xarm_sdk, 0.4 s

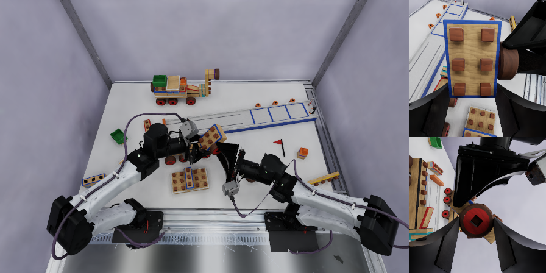R 190 -17 257, 34 94 0, 9 -3 100, 51. L 224 35 233, 36 -91 -22, -92 -38 6, 63. Camera -173 15 960, 51 2 -86, 1 -100 -2
right.set_servo_cartesian([189.6, -17.2, 257.0, 89.9, -5.3, 160.0])
right.set_gripper_position(517)
left.set_servo_cartesian([224.0, 35.1, 233.1, 165.2, -76.7, -53.2])
left.set_gripper_position(641)

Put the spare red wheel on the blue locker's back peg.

right.set_servo_cartesian([178.4, -18.5, 263.2, 89.7, -6.3, 159.4])
right.set_gripper_position(108)
left.set_servo_cartesian([229.4, 39.7, 231.3, 171.7, -76.7, -58.6])
left.set_gripper_position(225)
